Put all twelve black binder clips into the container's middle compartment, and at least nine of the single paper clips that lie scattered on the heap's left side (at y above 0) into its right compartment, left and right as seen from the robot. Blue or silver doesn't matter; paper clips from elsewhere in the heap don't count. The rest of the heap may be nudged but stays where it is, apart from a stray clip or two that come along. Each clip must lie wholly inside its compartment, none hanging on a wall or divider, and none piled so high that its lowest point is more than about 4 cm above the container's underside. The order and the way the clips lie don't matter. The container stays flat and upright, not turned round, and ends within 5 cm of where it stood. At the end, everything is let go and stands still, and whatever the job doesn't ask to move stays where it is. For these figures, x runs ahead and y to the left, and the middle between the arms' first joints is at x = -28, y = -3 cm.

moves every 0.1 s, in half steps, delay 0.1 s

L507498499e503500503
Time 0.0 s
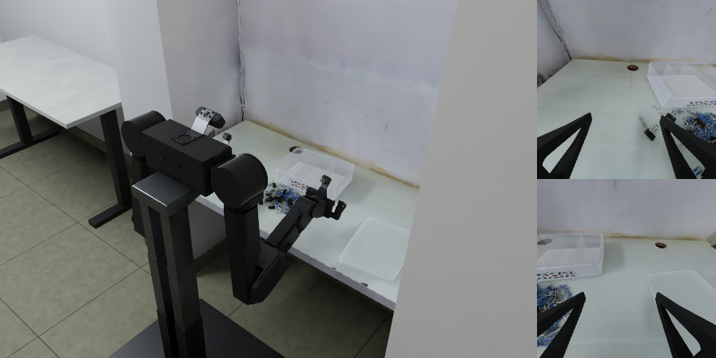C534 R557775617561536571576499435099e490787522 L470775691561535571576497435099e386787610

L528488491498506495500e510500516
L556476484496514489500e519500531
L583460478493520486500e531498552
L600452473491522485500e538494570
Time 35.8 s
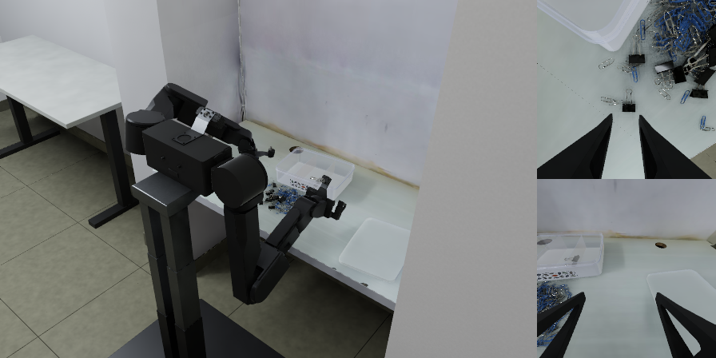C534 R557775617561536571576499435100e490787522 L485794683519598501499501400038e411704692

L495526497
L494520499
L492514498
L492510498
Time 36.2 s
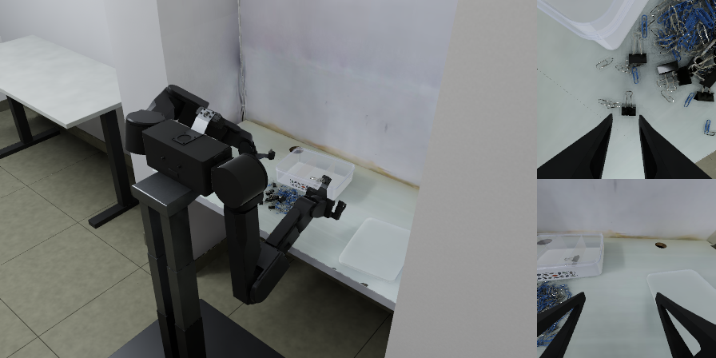C534 R557775617561536571576499435100e490787522 L485796683518598501499501400038e412705692

L492510498
L492510498
L494510499
L494510499
L494510499
L495508497
L494508499
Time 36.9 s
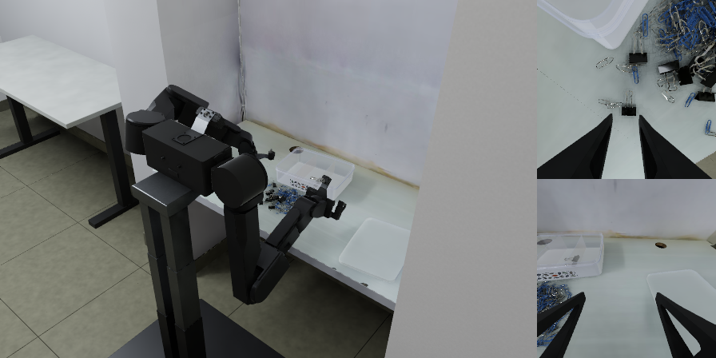C534 R557775617561536571576499435100e490787522 L485797683518598501500501400038e412705692

L496506498
L497504501
L497504501
L496504500
L496504498
L496504498
L496504498
L496504498
L496504498
L496504498
L496502498
hold
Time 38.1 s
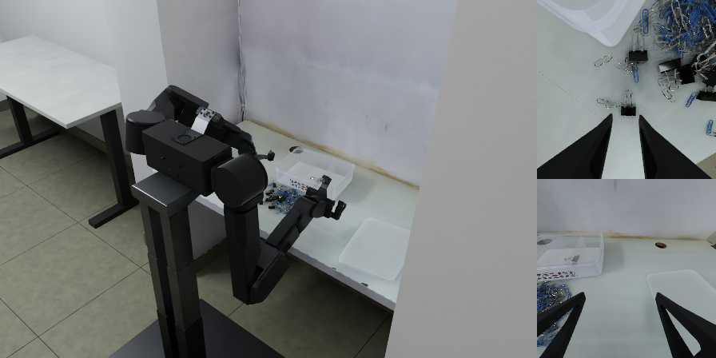C534 R557775617561536571576499435100e490787522 L484798683518598500500500400038e412706692

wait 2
L496506498500500500506
L495510497500500500506
L493512497
L495512497
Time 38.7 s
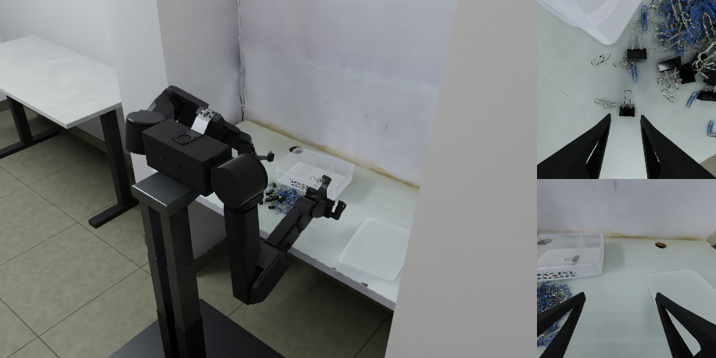C534 R557775617561536571576499435100e490787522 L484798682518598500500500400043e412706692

L497512501
L497512501
L498514504
L501514503
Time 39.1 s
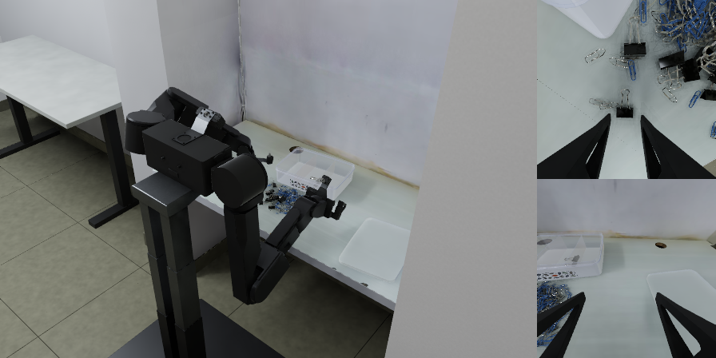C534 R557775617561536571576499435100e490787522 L483801682518598499500499400043e412708691

L503512503
L504506502
L503502503
L503500503
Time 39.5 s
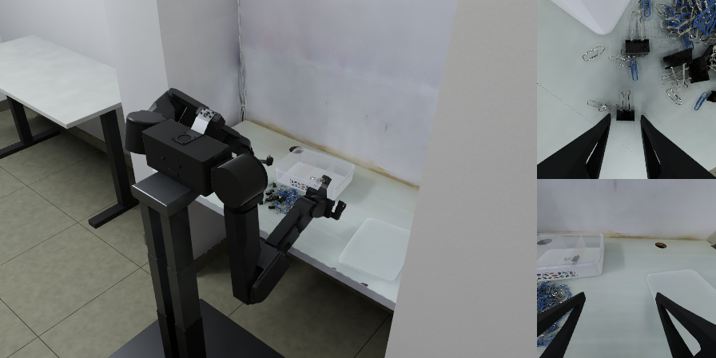C534 R557775617561536571576499435100e490787522 L483803682518598500500500400043e412709691

hold
hold
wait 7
L500500500502500501460
L500500500500500500460
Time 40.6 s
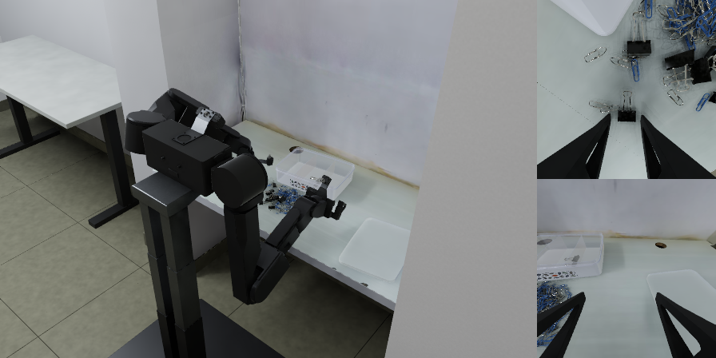C534 R557775617561536571576499435100e490787522 L483803682518598500500500400036e413709691

L502500496500500500471
L498500499500500500477
L500500496500500500477
L499500497500500500477
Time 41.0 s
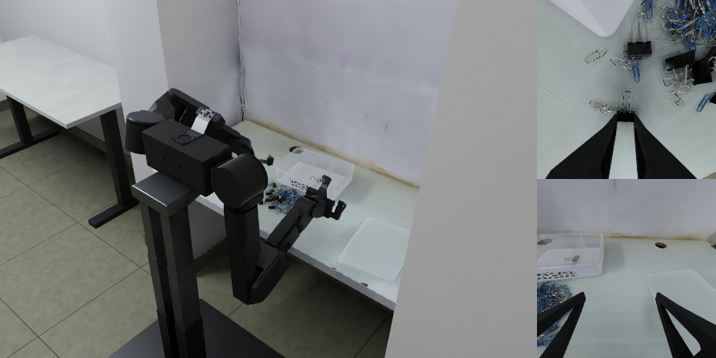C534 R557775617561536571576499435100e490787522 L483803683518598501500501400023e413709691

L500500496
L500500496
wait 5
L497472497497498501490
L496446498497494501490
L511420494495482497490
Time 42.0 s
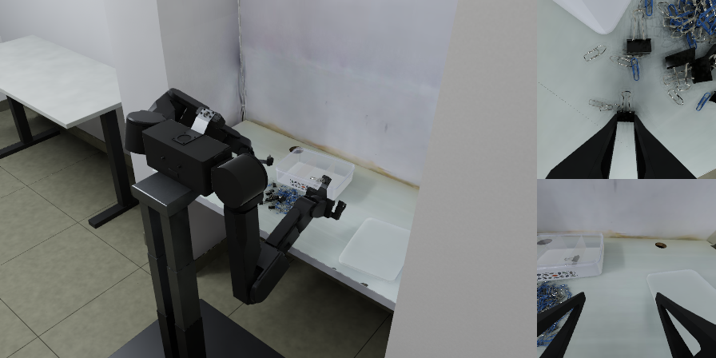C534 R557775617561536571576499435100e490787522 L482802682516599500501500400023e413708691

L522402504494468495490
L533396500494466493490
L533400495494466495490
L548418491491466496490
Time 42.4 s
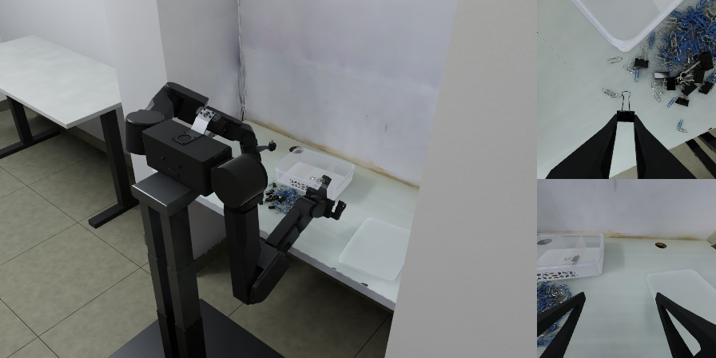C534 R557775617561536571576499435100e490787522 L486786682515599500525496403023e412702692

L565434488491466496490
L581460482491470496490
L584476495494472495490
L564488505496474498490
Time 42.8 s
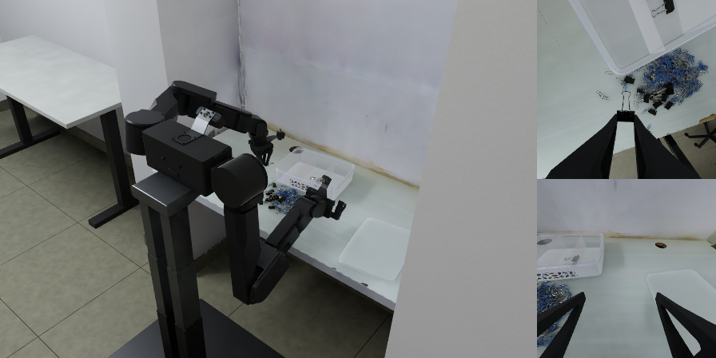C534 R557775617561536571576499435100e490787522 L498776679516599498547491412023e420700691

L560490503494472499490
L566494500492468498490
L564494499495474497490
L563494496492474498490
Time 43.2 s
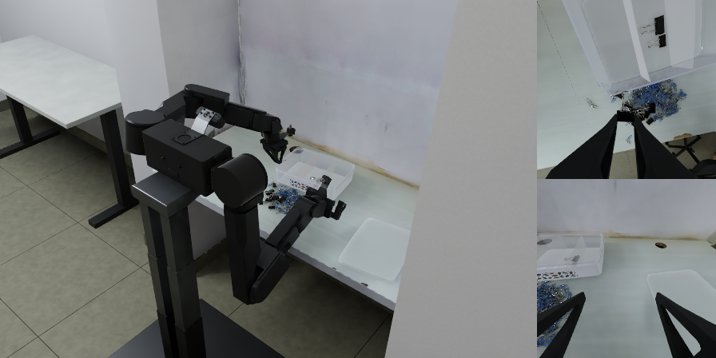C534 R557775617561536571576499435100e490787522 L510774678517599499562488423023e432702687

L565494501491468500490
L560494503494474499490
L563502498494476499490
L563514502491472500490
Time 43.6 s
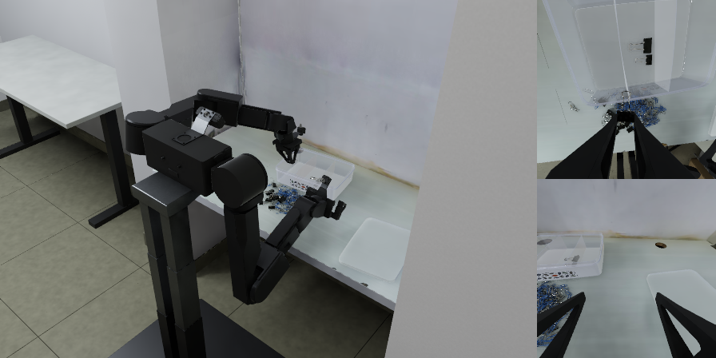C534 R557775617561536571576499435100e490787522 L523773677517598498574486435023e444704682

L552516502491478500490
L541532501496486500490
L536550508498490499490
L532560508497492501490
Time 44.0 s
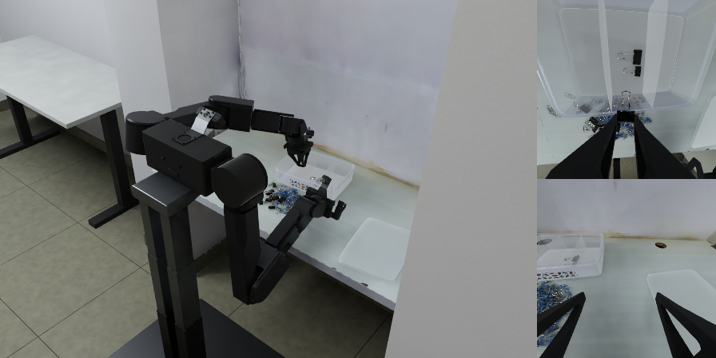C534 R557775617561536571576499435100e490787522 L533778676518598497581484444023e454708675

L519540502497494503490
L516528509
L516528514
L517528512
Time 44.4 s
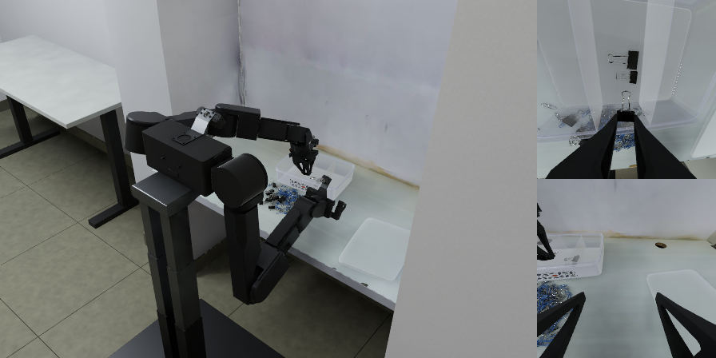C534 R557775617561536571576499435100e490787522 L539786675518598496582483445023e460713669

L512530503
L506526505
L504518511
L504516511
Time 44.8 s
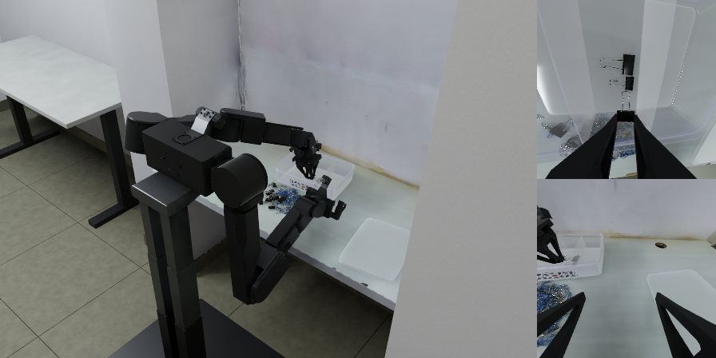C534 R557775617561536571576499435100e490787522 L541790675518598495582483445023e464715666

L506514507
L504516506
L504516506
L500512509
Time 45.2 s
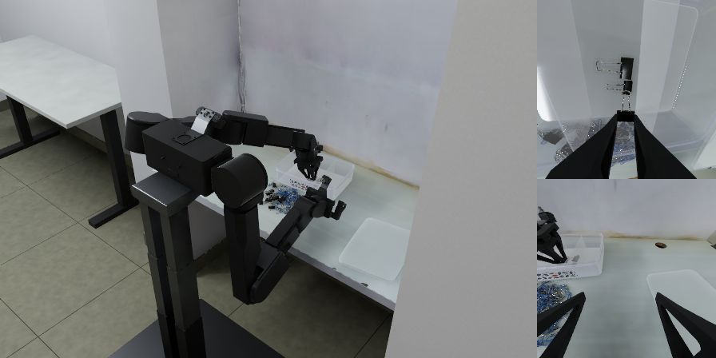C534 R557775617561536571576499435100e490787522 L543793675518598496582483446023e466716663

L497506507
L497502507
L497500505
L497500507
L497500505
L497500507
L497500505
L497500507
L497500505
L497500507
L497500505
L497500505
L497500505
L497500505
L497500505
L497500505
L497500505
L497500505
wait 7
L499500502500500500514
L499500502500500500508
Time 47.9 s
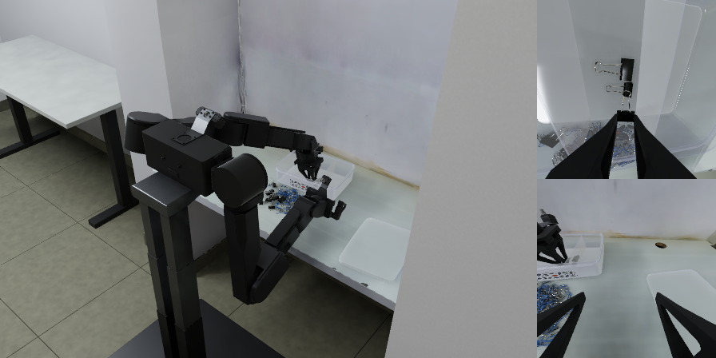C534 R557775617561536571576499435100e490787522 L543794675518598496582483446024e467717662

L499500502500500500506
hold
hold
hold
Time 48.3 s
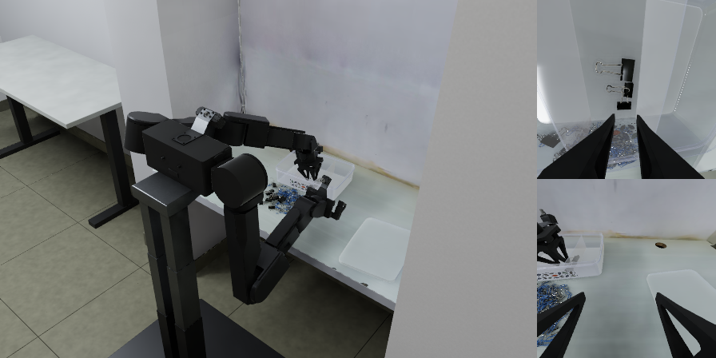C534 R557775617561536571576499435100e490787522 L543794675518598496582483446031e467717662

L488468497
L477436494
L471408487500506496500
L476388476500510491500
L465418466500524485500
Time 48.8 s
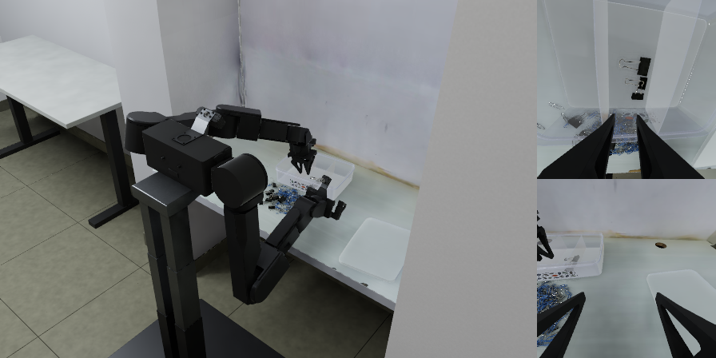C534 R557775617561536571576499435100e490787522 L536784678515599499585486449031e458713671

L450454470504532482500
L431486483508534484500
L428500484510536483500
L452506476504526491500
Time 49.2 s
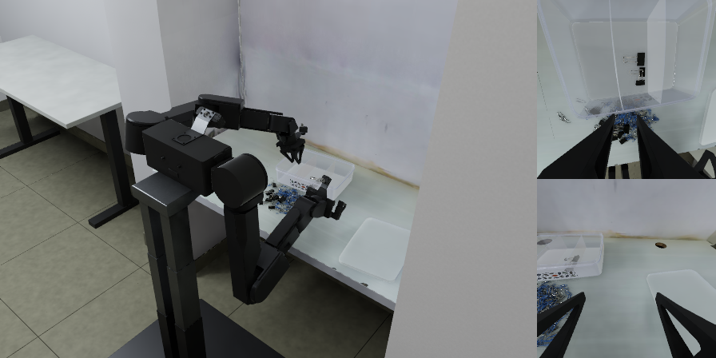C534 R557775617561536571576499435100e490787522 L525774679528596501573480435031e441709682

L450508475504524491500
L448502478510532483500
L446506484506524492500
L436510495507518494500
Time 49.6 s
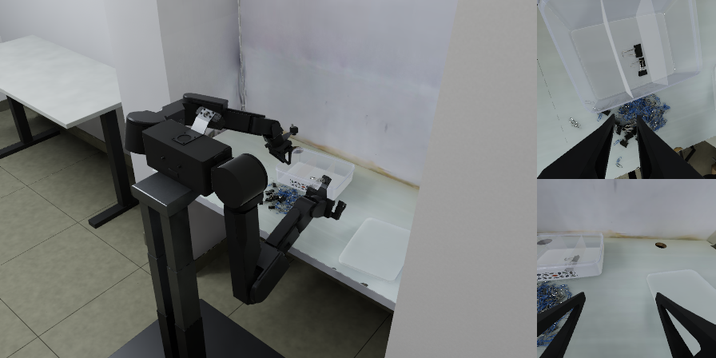C534 R557775617561536571576499435100e490787522 L515775679537593502559478422031e426710688

L446502484514530484500
L449504477507524490500
L443522489507520494500
L455522484516530485500
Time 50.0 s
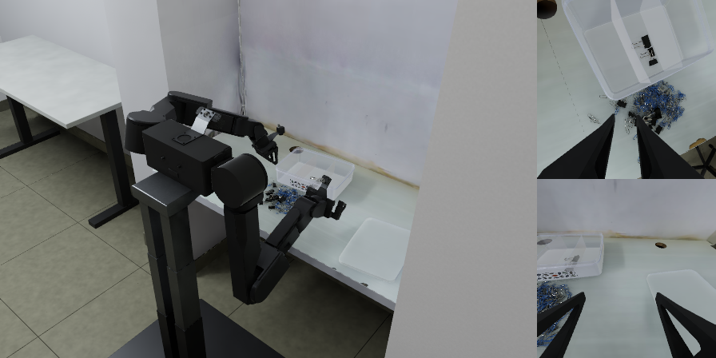C534 R557775617561536571576499435100e490787522 L505776682545589505546482413031e412710691

L459548479516530485500
L469570486514526489500
L487554481506516496500
L501542489504508500500
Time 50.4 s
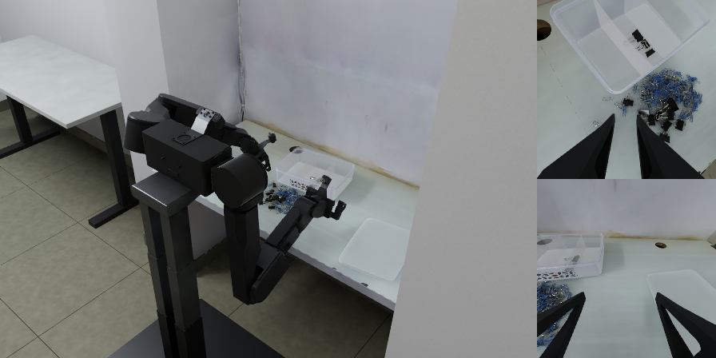C534 R557775617561536571576499435100e490787522 L499784680556583507527490404031e404713691

L515534496506510496500
L518538495503508497500
L512532488503506499500
L510528487
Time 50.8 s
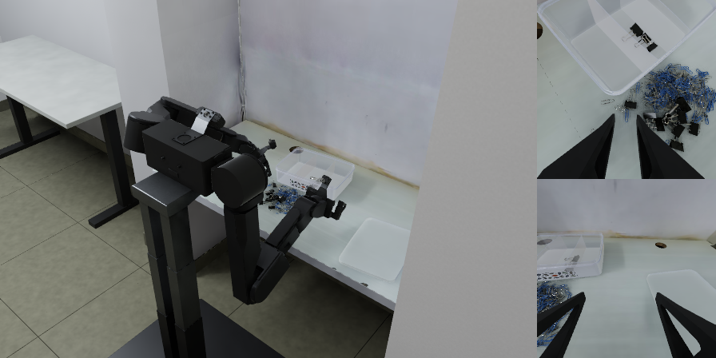C534 R557775617561536571576499435100e490787522 L500790681558581508522494403031e405716691

L516518490
L518518490
L517516488
L514518489
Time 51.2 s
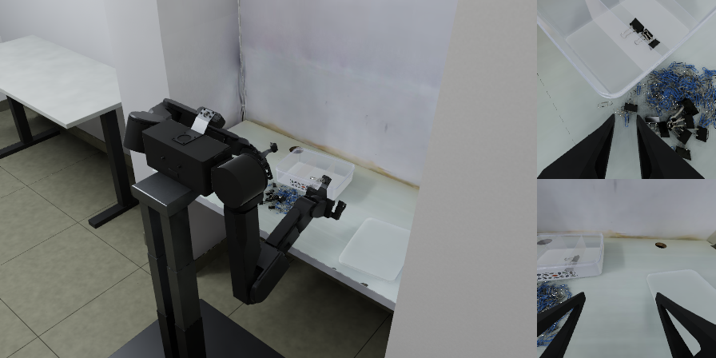C534 R557775617561536571576499435100e490787522 L502793682558581508522494403031e407718690

L517516488
L517518488
L512512488
L508508488
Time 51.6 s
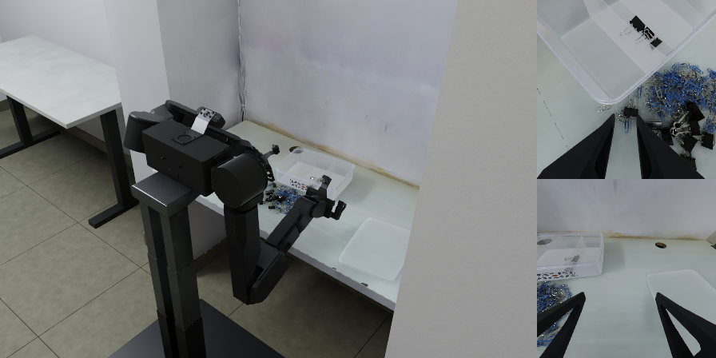C534 R557775617561536571576499435100e490787522 L504796682558581508522494403031e409719690

L506504487
L506504487
L506504487
L506504487
L506504487
L505504489
L503502493
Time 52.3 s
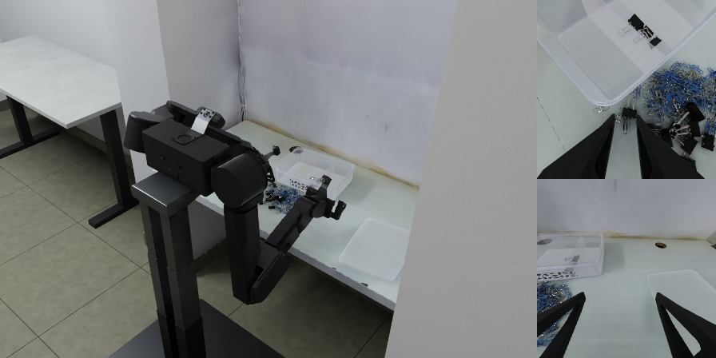C534 R557775617561536571576499435100e490787522 L504796681558581507521494402031e410720689

hold
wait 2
L502506496501504498505
L503512495504510495505
L499514497503510497500
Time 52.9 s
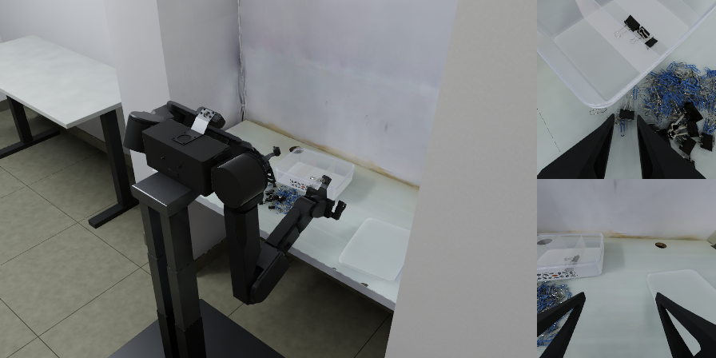C534 R557775617561536571576499435100e490787522 L505797680560580507518495402033e411720689

L497516501
L500514504503500499500
L502512501
L500514496
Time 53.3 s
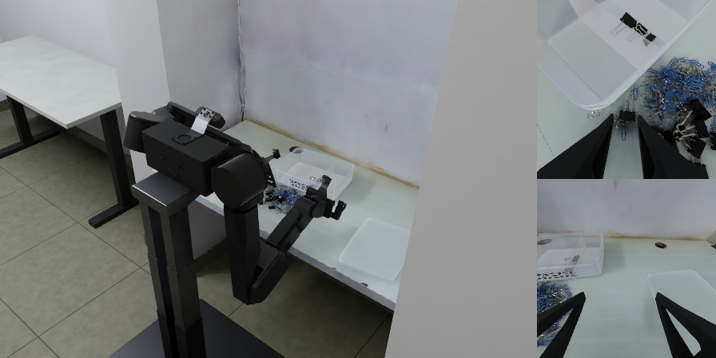C534 R557775617561536571576499435100e490787522 L505800680561579506515496401035e411721689

L500514500
L499512502
L500508500
hold
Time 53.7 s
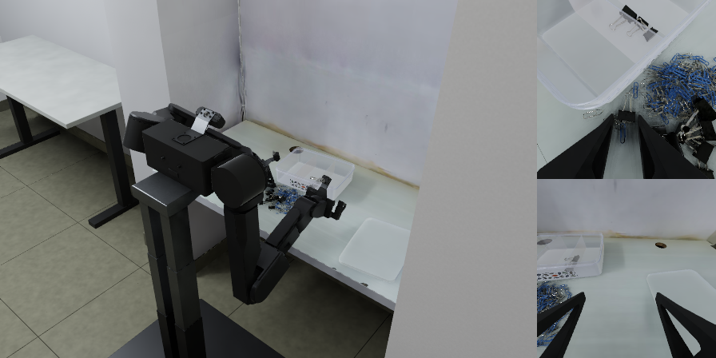C534 R557775617561536571576499435100e490787522 L505802680561579506515496401035e412723689

hold
hold
hold
L498502499500502500464
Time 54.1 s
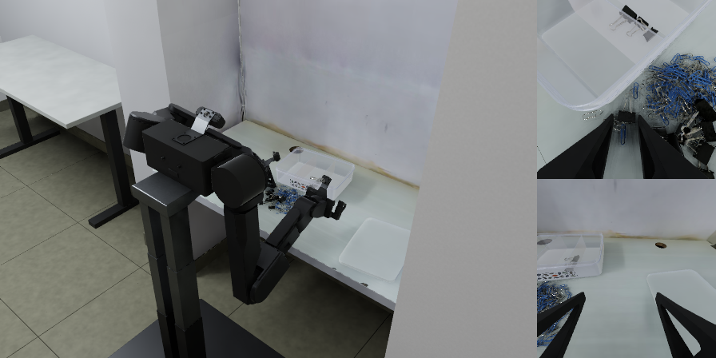C534 R557775617561536571576499435100e490787522 L505802680561579506515496401035e412723688

L498502499500502500464
L497502501500500500476
L497502501500500500476
L497502501500500500476
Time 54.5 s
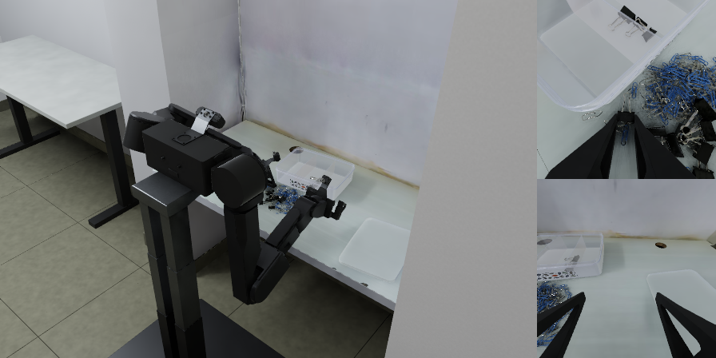C534 R557775617561536571576499435100e490787522 L505802680561579506514496401024e412723689

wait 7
L485478500503500503490
L471456496505502504490
L471430487514508508490
L482410487524512511490
